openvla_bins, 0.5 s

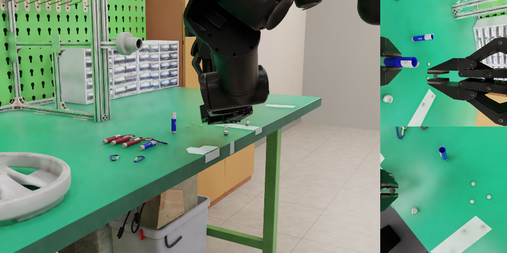R 50 -94 1219, 2 98 21, 95 -8 31, 7. L 44 -25 1194, -30 17 94, 95 -7 32, 13. Camera 297, 0 -98 -22

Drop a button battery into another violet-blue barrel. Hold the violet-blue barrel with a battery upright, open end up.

126 132 111 129 128 128 0 128 128 128 128 128 128 0
